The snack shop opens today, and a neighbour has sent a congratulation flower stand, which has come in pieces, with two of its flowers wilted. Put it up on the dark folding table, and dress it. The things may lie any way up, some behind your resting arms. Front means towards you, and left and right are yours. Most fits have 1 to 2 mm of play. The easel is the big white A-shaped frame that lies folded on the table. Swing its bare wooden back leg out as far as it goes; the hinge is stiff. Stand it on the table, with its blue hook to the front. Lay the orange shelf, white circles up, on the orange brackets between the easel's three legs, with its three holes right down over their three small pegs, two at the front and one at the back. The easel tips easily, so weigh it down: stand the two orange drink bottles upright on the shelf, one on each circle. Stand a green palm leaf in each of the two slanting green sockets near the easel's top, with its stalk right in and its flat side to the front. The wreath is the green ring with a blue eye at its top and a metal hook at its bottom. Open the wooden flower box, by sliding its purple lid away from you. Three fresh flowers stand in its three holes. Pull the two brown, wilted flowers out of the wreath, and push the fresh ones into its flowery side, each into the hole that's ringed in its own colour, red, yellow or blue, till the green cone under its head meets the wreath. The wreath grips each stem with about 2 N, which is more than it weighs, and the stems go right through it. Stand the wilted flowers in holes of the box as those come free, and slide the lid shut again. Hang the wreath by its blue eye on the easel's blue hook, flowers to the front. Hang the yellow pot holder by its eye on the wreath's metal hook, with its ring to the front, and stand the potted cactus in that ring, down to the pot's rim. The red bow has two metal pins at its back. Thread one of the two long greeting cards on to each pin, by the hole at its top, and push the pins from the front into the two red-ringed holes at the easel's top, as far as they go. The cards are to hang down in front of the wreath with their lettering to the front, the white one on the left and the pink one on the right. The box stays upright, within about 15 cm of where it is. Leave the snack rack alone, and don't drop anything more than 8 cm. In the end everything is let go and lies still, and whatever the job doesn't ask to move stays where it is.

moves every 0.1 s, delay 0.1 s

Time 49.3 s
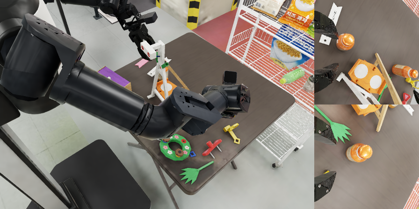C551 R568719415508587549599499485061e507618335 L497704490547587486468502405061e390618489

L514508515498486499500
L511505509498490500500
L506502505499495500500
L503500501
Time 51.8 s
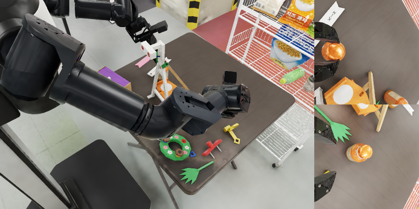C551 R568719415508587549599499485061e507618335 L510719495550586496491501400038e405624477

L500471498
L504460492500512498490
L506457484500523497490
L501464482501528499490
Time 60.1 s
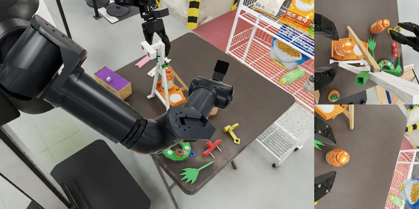C551 R564708428527577558591499458061e503622327 L505686467526586457414500449056e406607487

R498499502 L500496501
R499499502 L500498501
L500498501
L500498501
L501498500
L501498500
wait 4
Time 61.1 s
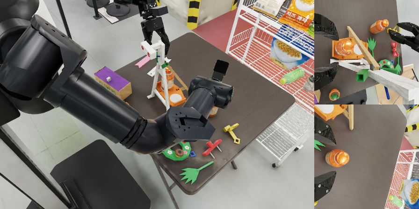C551 R564708428527577558591500458061e503622327 L505685467526586457414500449056e405607488

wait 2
R502506505
R504511509501499500500
R504515510
R506516507500499500500
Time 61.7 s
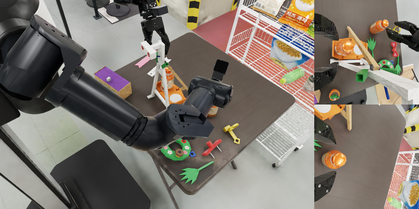C551 R564710431527576559591500459061e503623330 L505685467526586457414500449056e405607488

R505512506
R505509504
R504507503
R502507504
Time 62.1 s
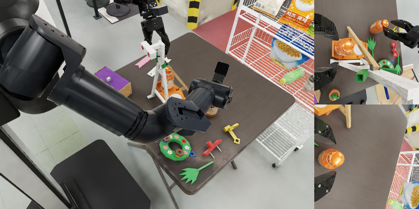C551 R566715434526576560592500460061e502624336 L505685467526586457414500449056e405607488

R503507503
R503507503
R503506503
R502506503
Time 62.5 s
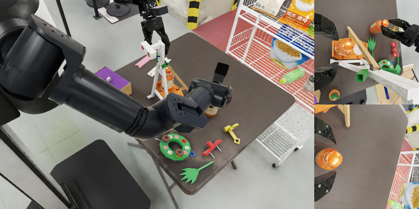C551 R567717436526576560592500460061e502625340 L505685467526586457414500449056e405607488

R502504501499500499460
R501502500499500500460
R501501500500500500460
R500501499500500500464
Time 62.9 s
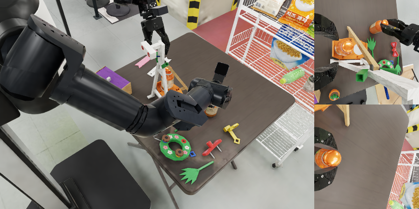C551 R567718437526576559591500460037e502625342 L505685467526586457414500449056e405607488

R500501499500499500464
R500501499500499500464
hold
hold
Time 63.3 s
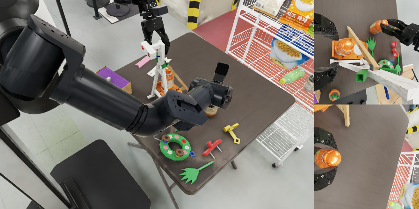C551 R567718437525576560592500460037e502625342 L505684467526586457414500449056e405607488

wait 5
R500489499
R499476499
R490467499501491499490
R480465501502483499490
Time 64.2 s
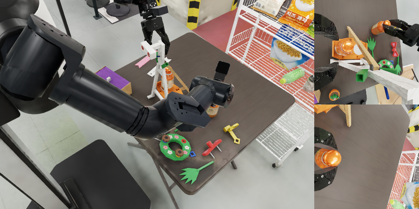C551 R566714435524577559592500462037e503623338 L505684467526586457414500449056e405607488

R473471496501477500490
R469475495501474500490
R468477496501474499490
R466478496501474499490
